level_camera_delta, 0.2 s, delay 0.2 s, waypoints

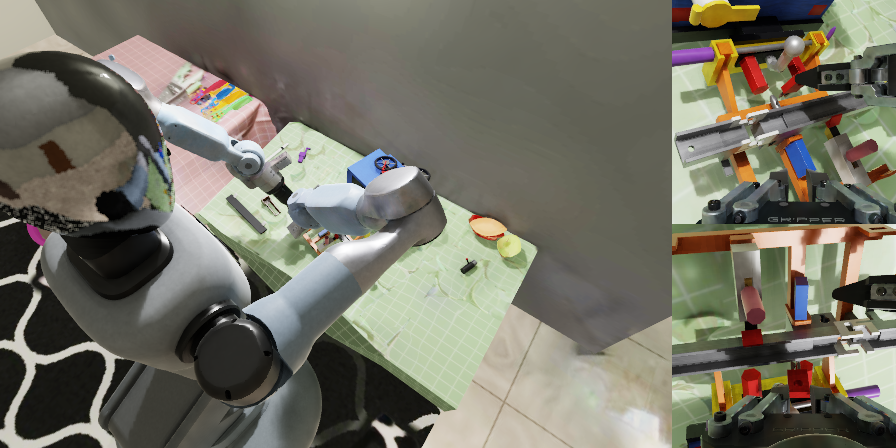R 13 1026 689, 27 84 47, -60 -24 76, 17. L -69 1045 680, 59 77 -25, 17 -42 -89, 16. Camera 1122, 0 84 55, 100 0 0

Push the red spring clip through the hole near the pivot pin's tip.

R495510498500500501483 L500500500500500500499
